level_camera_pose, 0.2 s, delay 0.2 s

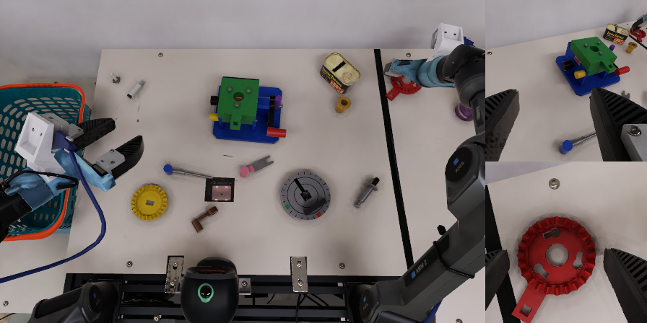R 434 654 425, 14 87 48, 96 -1 -27, 91. L -227 491 201, 56 44 70, 82 -19 -54, 66. Camera 685, -1 96 29, 100 1 0
R609664356514587548596499473091 L443623300556544570582481446066

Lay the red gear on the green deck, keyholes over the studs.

R609667358514587548597498474092 L443623300556544570582481446067
